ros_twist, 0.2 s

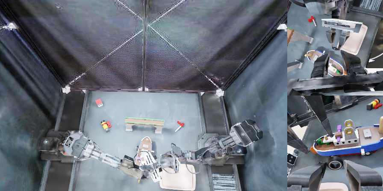R -92 -116 101, -8 90 -43, 94 -7 -32, 31. L -104 -93 153, 31 -50 -81, -91 -39 -11, 39. Camera -222 6 1251, 44 0 -90, 2 -100 1

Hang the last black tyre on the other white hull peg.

right_twist: {linear: {x: 0.065, y: 0.022, z: -0.041}, angular: {x: 0.17, y: -0.34, z: -0.17}}
right_gripper: {position: 0.000}
left_twist: {linear: {x: 0.082, y: 0.040, z: -0.011}, angular: {x: 0.39, y: 0.19, z: -0.04}}
left_gripper: {position: 0.039}
